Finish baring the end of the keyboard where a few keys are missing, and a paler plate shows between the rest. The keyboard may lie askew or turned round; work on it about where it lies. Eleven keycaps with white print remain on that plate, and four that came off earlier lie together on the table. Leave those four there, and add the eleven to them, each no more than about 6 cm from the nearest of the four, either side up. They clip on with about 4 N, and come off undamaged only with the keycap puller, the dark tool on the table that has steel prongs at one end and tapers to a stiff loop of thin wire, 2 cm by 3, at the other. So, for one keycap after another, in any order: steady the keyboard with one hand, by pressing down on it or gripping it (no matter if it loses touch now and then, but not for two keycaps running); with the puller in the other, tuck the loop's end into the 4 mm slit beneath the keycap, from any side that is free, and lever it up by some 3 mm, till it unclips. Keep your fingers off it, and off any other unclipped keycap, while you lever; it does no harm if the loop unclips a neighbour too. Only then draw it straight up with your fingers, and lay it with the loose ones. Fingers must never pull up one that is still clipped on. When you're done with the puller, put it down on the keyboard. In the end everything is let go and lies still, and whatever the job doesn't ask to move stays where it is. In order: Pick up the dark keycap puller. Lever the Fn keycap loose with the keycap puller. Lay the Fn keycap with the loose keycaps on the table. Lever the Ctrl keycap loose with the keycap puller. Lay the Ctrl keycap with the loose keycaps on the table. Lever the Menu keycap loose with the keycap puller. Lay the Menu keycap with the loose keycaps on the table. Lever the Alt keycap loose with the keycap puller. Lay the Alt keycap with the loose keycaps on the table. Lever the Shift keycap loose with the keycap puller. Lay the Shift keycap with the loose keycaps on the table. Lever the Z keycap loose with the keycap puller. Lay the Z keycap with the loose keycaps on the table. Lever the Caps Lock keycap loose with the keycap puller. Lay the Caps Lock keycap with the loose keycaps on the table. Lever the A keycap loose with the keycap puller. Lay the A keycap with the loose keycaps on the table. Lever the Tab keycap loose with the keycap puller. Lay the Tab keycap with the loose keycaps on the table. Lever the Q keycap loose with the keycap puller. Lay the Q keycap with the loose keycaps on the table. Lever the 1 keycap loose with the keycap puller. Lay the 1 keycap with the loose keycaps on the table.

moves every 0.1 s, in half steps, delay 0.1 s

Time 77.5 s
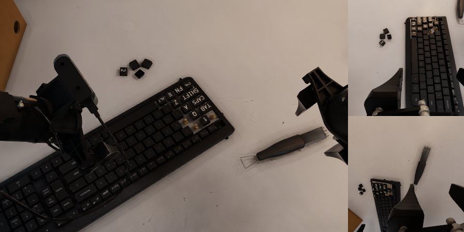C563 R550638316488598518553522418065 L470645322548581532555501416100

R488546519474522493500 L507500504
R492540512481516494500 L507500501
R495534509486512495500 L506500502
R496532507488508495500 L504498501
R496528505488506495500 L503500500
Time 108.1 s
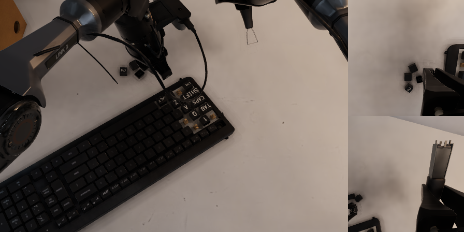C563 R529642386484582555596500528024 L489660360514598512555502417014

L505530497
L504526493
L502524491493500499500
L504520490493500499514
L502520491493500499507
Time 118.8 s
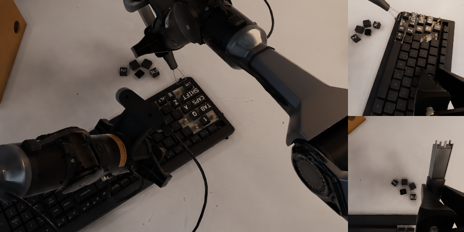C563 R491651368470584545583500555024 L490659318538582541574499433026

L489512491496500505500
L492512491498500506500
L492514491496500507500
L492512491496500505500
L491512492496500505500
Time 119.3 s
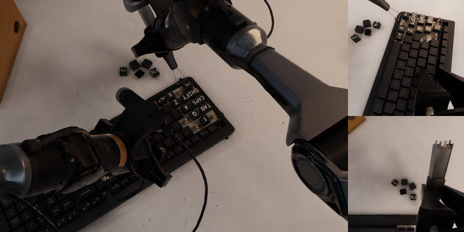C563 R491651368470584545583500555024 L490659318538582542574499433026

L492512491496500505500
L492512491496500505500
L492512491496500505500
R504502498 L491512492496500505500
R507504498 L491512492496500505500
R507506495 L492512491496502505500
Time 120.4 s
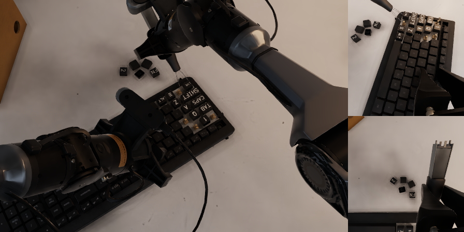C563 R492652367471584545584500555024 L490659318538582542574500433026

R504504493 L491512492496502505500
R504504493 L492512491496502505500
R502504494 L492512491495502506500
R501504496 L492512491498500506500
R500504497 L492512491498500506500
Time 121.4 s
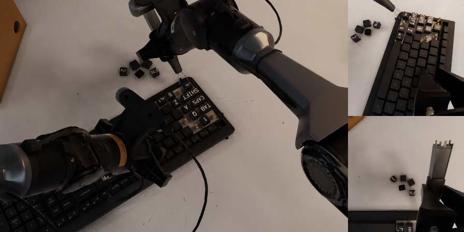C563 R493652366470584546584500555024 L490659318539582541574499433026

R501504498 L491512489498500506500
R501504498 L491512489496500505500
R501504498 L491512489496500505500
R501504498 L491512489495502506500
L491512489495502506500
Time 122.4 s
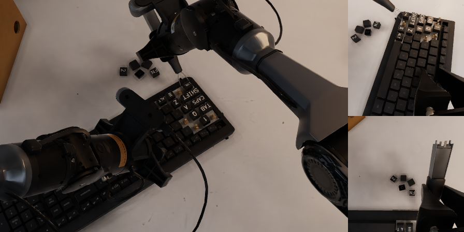C563 R493652366470584546583500555024 L490659318538582542574499433026

L491512492496500505500
L492512491496500505500
L492512491496500505500
L491512492496500505500
R504502501492500509490 L491512492496500505500
R509502505486500519490 L492512491496500505500
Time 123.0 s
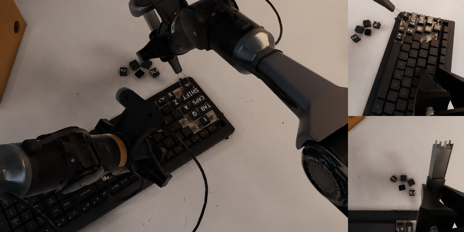C563 R493652366470584545583500555024 L490659318538582541574499433026

R513500506479500527490 L491512492496500505500
R513502506478498531490 L491512492496500505500
R510502506477496533490 L491512492498500506500
R509504505477496533490 L491512492498500506500
R505504504483496522490 L492512491496500505500
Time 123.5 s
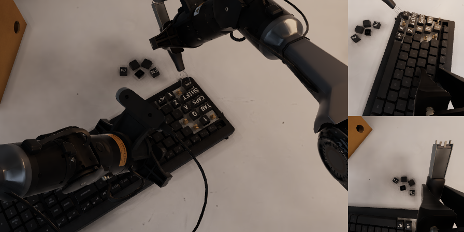C563 R496651368453581535582524552024 L490659318538582541574499433026

R500504500491496511490 L492512491496500505500
R490502496504496493490 L491512492496500505500
R486500495514496478490 L491512492496500505500
R481498497519498469490 L491512492496500505500
R480498496522496466490 L492512491496500505500
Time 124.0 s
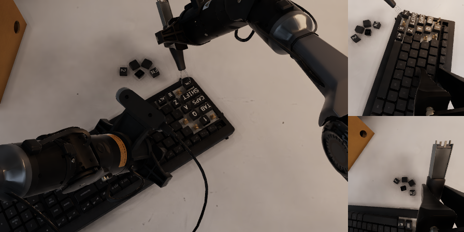C563 R496652369452581534582528551024 L490659318538582542574499433026

R483498498518496473490 L492512491496500505500
R485496502516498479490 L491512492496500505500
R482494508514500481490 L491512492496500505500
R479494511516500479490 L491512492496502505500
R482492511515500483490 L491512492496502505500
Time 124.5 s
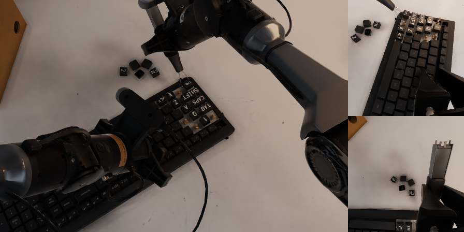C563 R494652368466585541584508554024 L490659318539582541574499433026

R486492509511500491490 L492512491498502506500
R489490509508500497490 L492512491498500506500
R489490506 L491512492496500505500
R489490506 L491512492496500505500
R489490506 L491512492496500505500
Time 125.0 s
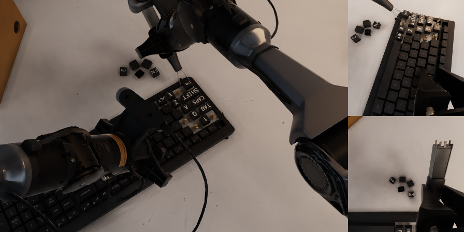C563 R493652368471585544584500554024 L490659318539582541574499433026

R491490508 L491512492496500505500
R493492508 L492512491496500505500
R493492505 L492512491498500506500
R495492503 L491512492496500505500
R497492503 L491512492496500505500
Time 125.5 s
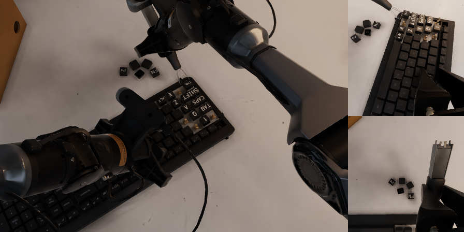C563 R492652369472585545584499554024 L490659318539582541574499433026

R499494502 L491512492496500505500
R499496502 L491512492496500505500
L492512491496500505500
L492512491496500505500
R500490500 L491512492496500505500
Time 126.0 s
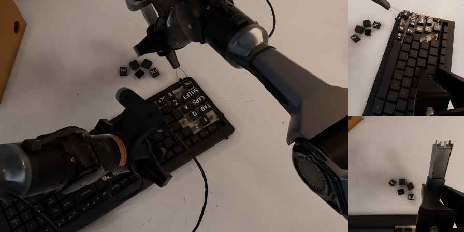C563 R492652369471584545584499554024 L490659318539582541574499433026

R500484500 L491512492496500505500
R500472500503500503490 L491512492498500506500
R504464495 L492512491498500506500
R516458500503502503490 L494504495496500505500
R527456505503504503490 L498496499496500505500
R549468517500510500490 L500486500496502505500
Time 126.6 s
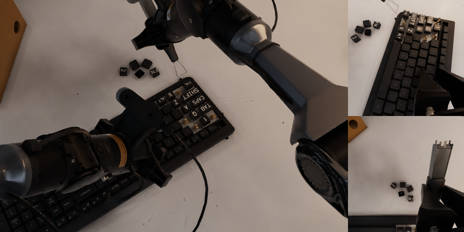C563 R491646370469582548584499554024 L490659318538583541574500433026

R573484529497514500490 L502476504
R571496528496514499490 L503474505
R576496529496514499490 L513468530496506507500
R576494529497516500490 L523458555492510512500
R565494523497514500490 L528456562494512510500
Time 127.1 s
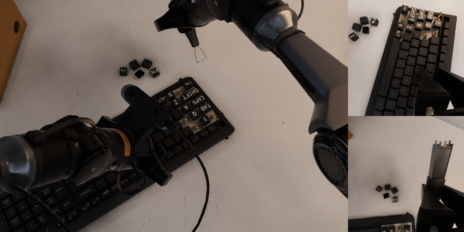C563 R503643376474581552588499547024 L490659318532588535572501430026

R571494525497514500490 L534456573493514508500
R577494525496514502490 L541456584495514506500
R568494520496512502490 L539456577497512503500
R571494520496514502490 L538458578497512503500
R568494517497514500490 L535460579499512504500
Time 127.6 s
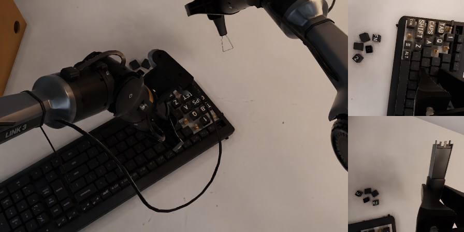C563 R517643383479582554593499538024 L494659329523595521565501424026

R563494516497512500490 L536460577499512504500
R546496508497508500490 L529458558503508500500
R540496506497508500490 L524460551504508498500
R534496504497506503490 L523462550505506497500
R536498505497506503490 L524464551505506497500
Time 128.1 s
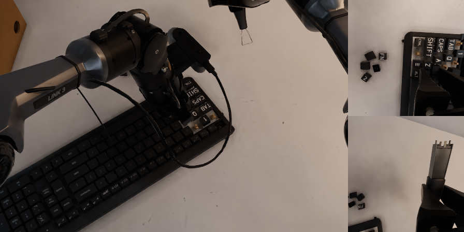C563 R526643386483582555595499532024 L497659338517598511559499419026

R534498504496506502490 L523464547507504495500
R528498501 L520466544507504495500
R523498499497504500490 L518468540507504495500
R521500500 L517468539507504495500
R521500500499504502490 L517470539508504497500
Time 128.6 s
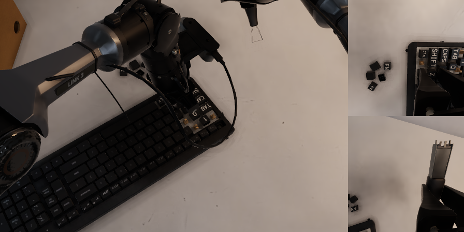C563 R532642387484582556596499528024 L499659342514599507555498417026

R523500501 L515470537508502497500
R517500499 L515470532510502495500
R510498498 L512466529511500494500
R505498497 L512466529512500492500
R504498495 L510466528514500491500
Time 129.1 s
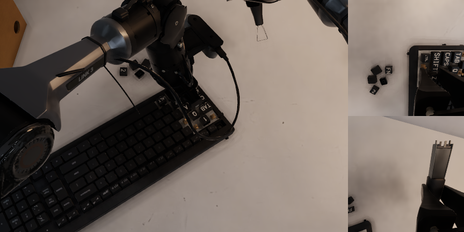C563 R534642388485582556596499527024 L500660344512599504554497416026

R504498495 L510466528514500491500
R504500495 L512466529514500491500
R503498497 L512468526514500491500
L510472522511498494500
L506478511507500495500
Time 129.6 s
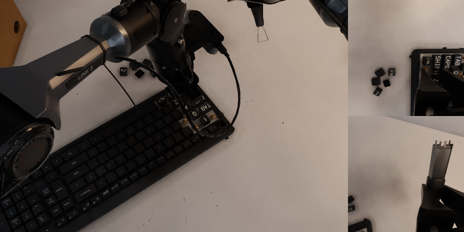C563 R534642388485582555596500527024 L501659346514599507554499416026

L503482505
L503488500
L501494498
hold
hold
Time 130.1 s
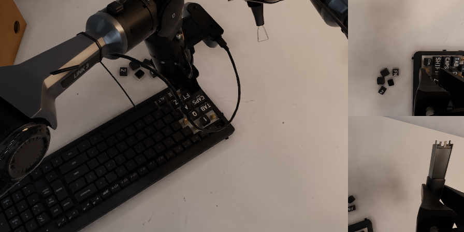C563 R534642388485582555596500527024 L501656348515598510554500416026

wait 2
L515508508
L526512515500500497500
L529516515
L517528502
L509534489493500505500
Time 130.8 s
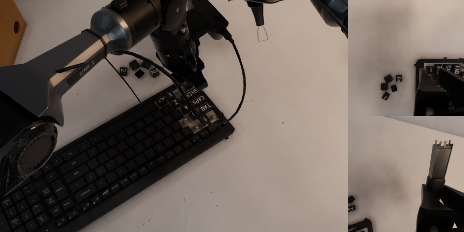C563 R534642388485582555596500527024 L504656352518598513554502416026

L505530486492500506500
L503526487493500505500
L502520489495498503500
L501518490495498503500
L501518490495498503500
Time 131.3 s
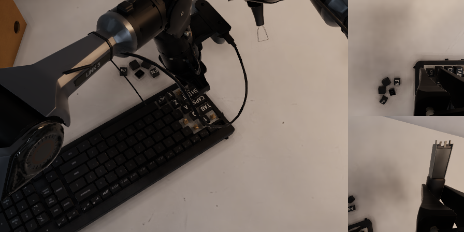C563 R534642388485582555596500527024 L505658351517598512554501416026

L501518490495498503500
L499514492495500503495
L501510493496500502495
L498504496499500502495
L498504499499500502495
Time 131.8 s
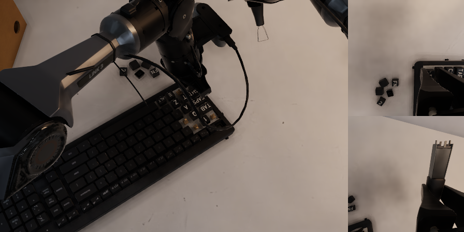C563 R534642388485582555596500527024 L505659350516598511554500416022

L498504499499500502495
L497504500499500502495
L497502500500500500495
L499502502500500500495
L497502500500500500495
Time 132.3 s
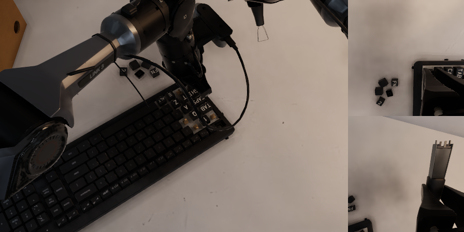C563 R534642388485582555596500527024 L505659350516598510554500416014

L498502499499500502495
L498502499500500500495
L500496500500500500508
L500490503
L500488503501500498500
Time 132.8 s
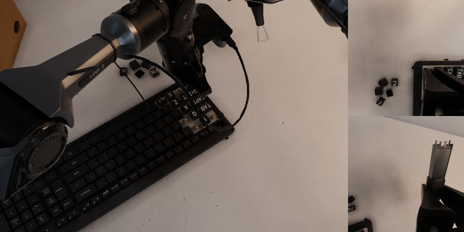C563 R534642388485582555596500527024 L505659350516598510554500416013

L503486505
L503484505
L503482505
L503482505504500495500
L503480505
L503480505
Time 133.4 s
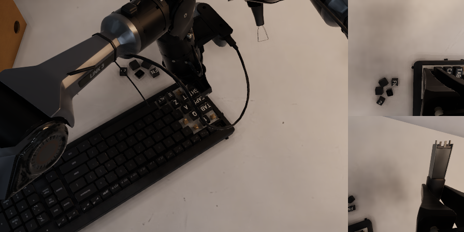C563 R534642388485582555596500527024 L505659350516598510554500416014

L502478504
L502476504
L502474504
L503476505
L503476505505500497500
L503474505505500497500
L503476505504500495500
L503478505
L503484505
L502488504
L500494503
hold
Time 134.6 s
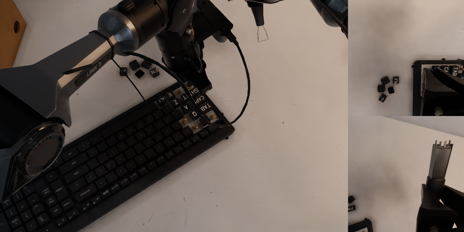C563 R534642388485582555596500527024 L505656351517598511554500416014

hold
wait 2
L490496515503500497500
L476492527504500495500
L459496547508500491500
L446500562509500489500
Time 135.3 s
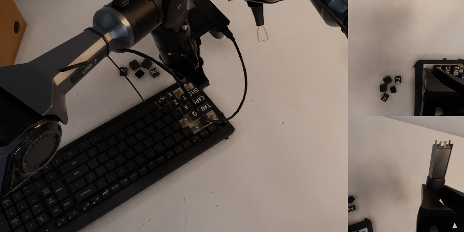C563 R534642388485582555596500527024 L503655353519598512554500416014

L454506553506500490500
L459526547505500491500
L462546544505500491500
L472548532504502493500
L484550515
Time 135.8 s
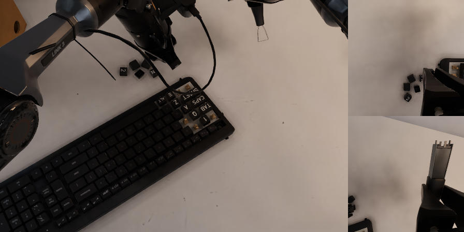C563 R534642388485582555596500527024 L494656364526595518556500417014

L493548505
L503542497
L501538496
L501532496
L501526496
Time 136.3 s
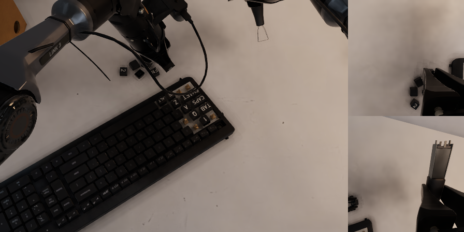C563 R534642388485582555596500527024 L492661366528594519555500417014

L500524494497500503514
L500522494497500503507
L500522494
L500520494
L500518494
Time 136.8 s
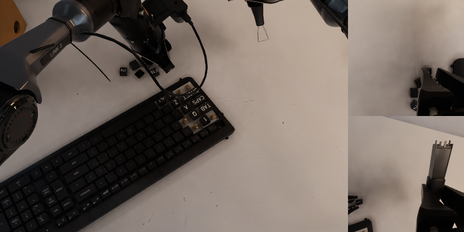C563 R534642388485582555596500527024 L492662366528594518555500417021

L501512496
L503506497
L501486498
L500468500
L503452476503496497506
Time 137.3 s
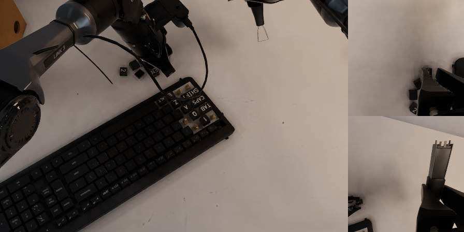C563 R534642388485582555596500527024 L492664365527595517555500416021

L507436453504490495506
L509432444508488494500
R486500495 L510444437511484494500
R470500489497496500490 L506458430512482492500
R461500487 L503470433512482492500
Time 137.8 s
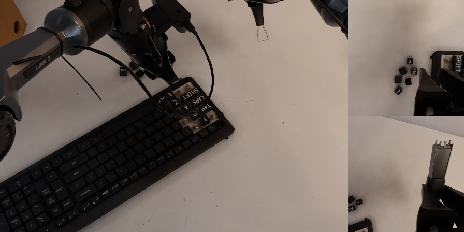C563 R534642388485582555596500527024 L493655354527594521560501420026

R442500481498490499490 L499476432511484491500
R426500475500488500490 L496480429512484489500
R422498474501486498490 L494484428512484489500
R422498471501486498490 L493488427512486489500
R423498469501486498490 L491492425512486486500
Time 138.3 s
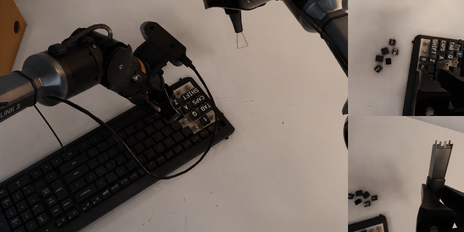C563 R522643383480583553594501533024 L492654338528591529568502426026

R426498469501486498490 L490494427512488486500
R424498465501486498490 L493498427510490485500
R424498462503486497490 L495502427509492484500
R430498465503486497490 L496502432509492484500
R428500461503486497490 L499496459506494487500
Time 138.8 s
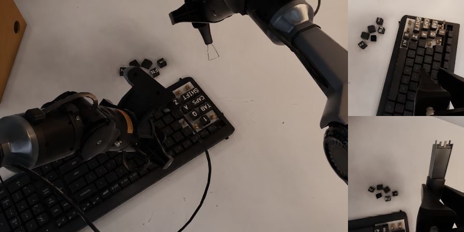C563 R507643376476583551591501542024 L490656321532588536572502431026

R425500458501486498490 L502490486505496491500
R431500460503486500490 L503486503504498495500
R437500463503488500490 L505486504
R446500468503490500490 L503486503
R454498473504492498490 L502488504
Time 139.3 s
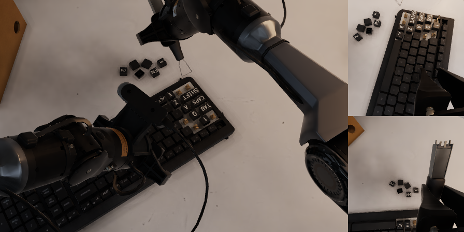C563 R493644368471583548587501550024 L489657317534586538574501432026

R463498478504492498490 L502490504
R471498482504492498490 L502494504
R475496486503494500490 L500496503
R481494491 L500496503
R487500497 L500496503
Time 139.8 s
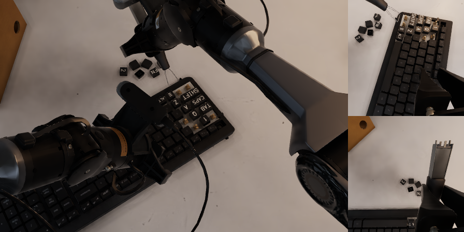C563 R487645364470583546584501554024 L489656317535585538574500432026

R493506499
R494508500
R494514500501498498490
R494514500
R493512502
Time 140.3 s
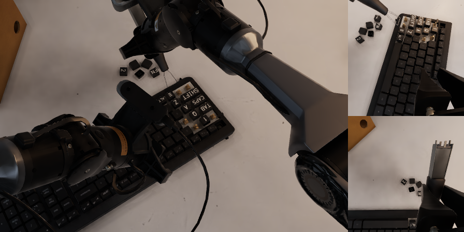C563 R487645364469583546584501554024 L490655318535585539574500432026

R493510502
R494512500
R494510500
R494510500
R494510500
R494508500
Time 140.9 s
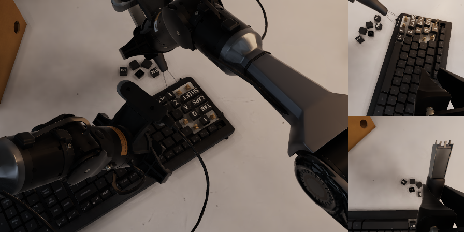C563 R487646364469583547584501554024 L490655318535585539574500432026

R497506500
hold
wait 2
R499508502498500499490 L500512500
R497516500 L500524500500500497500
R496522499 L498530499
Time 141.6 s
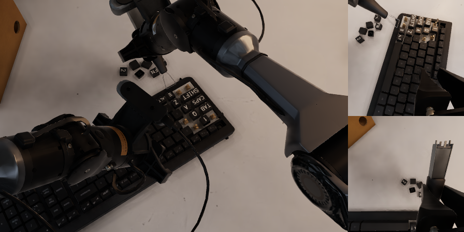C563 R486648364470583546584500554024 L490655318535585539574500432026

R497522500498500499490 L497538495
R497516500 L497532492
R500514500 L495530490
R500510500 L494528489
R500506500 L492530488
